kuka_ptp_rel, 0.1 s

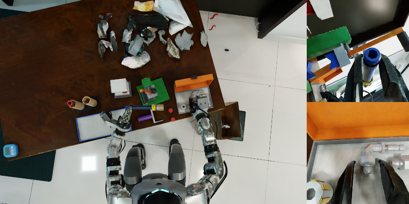R joints -26 -39 21 26 48 13 2, 389 -203 18, 85 15 -50, 13 -99 -9, 31. L joints -14 11 3 16 -88 24 -40, 349 98 165, 80 -43 41, -43 7 90, 18. Camera 261 5 1189, 10 -1 -99, -5 -100 0

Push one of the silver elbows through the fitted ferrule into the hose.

R: PTP_REL {A1 -0.32, A2 0.28, A3 0.09, A4 0.65, A5 -0.17, A6 -0.22, A7 0.18}
R: GRIP(30.2)
L: GRIP(0.0)
